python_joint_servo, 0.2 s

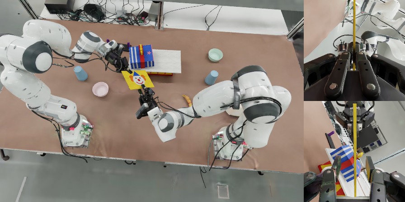R joints 79 14 14 -134 -116 101 92, 187 79 277, 86 51 -1, 27 -43 86, 40. L joints -12 1 -8 -139 -69 93 26, 283 163 292, -53 -81 -25, 25 -43 87, 4. Camera -292 -4 1190, 40 2 -92, 8 -100 2
right.servo_j([1.380, 0.245, 0.242, -2.341, -2.024, 1.759, 1.604])
right.gripper.move(0.040)
left.servo_j([-0.204, 0.013, -0.147, -2.424, -1.212, 1.628, 0.454])
left.gripper.move(0.004)

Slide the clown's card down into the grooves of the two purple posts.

right.servo_j([1.422, 0.206, 0.291, -2.401, -1.943, 1.698, 1.608])
left.servo_j([-0.173, -0.016, -0.104, -2.349, -1.143, 1.593, 0.482])
left.gripper.move(0.000)
